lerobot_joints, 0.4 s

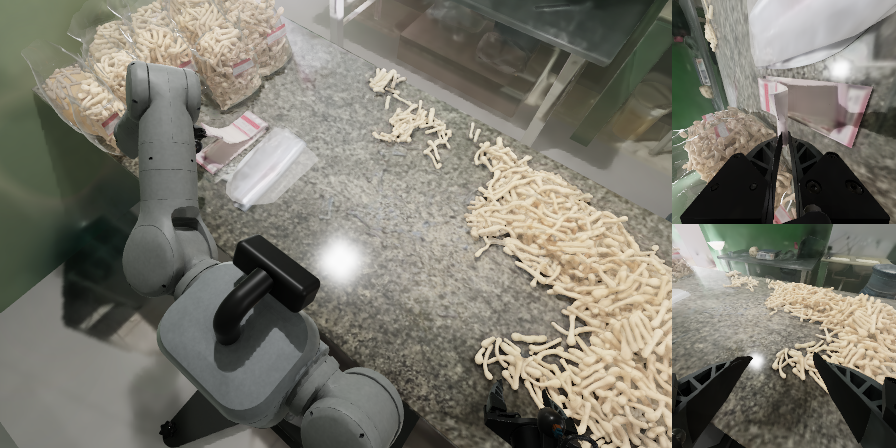R joints -131 -64 167 -129 15 48 82, 251 -404 222, 74 31 -59, 37 -93 -1, 82. L joints 144 54 -35 -95 -46 -31 48, 343 630 114, 70 20 -68, -70 0 -72, 9. Camera -32 -202 1025, 37 32 -88, 63 -77 -1
{"right_j1.pos": -131.5, "right_j2.pos": -64.0, "right_j3.pos": 167.1, "right_j4.pos": -129.0, "right_j5.pos": 15.1, "right_j6.pos": 48.0, "right_j7.pos": 82.5, "right_grip.pos": 100, "left_j1.pos": 143.8, "left_j2.pos": 54.1, "left_j3.pos": -34.8, "left_j4.pos": -95.3, "left_j5.pos": -46.2, "left_j6.pos": -30.6, "left_j7.pos": 47.9, "left_grip.pos": 11}

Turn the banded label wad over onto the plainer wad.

{"right_j1.pos": -131.5, "right_j2.pos": -64.0, "right_j3.pos": 167.1, "right_j4.pos": -129.0, "right_j5.pos": 15.1, "right_j6.pos": 48.0, "right_j7.pos": 82.5, "right_grip.pos": 100, "left_j1.pos": 145.8, "left_j2.pos": 52.1, "left_j3.pos": -35.8, "left_j4.pos": -95.1, "left_j5.pos": -45.0, "left_j6.pos": -29.1, "left_j7.pos": 49.1, "left_grip.pos": 0}
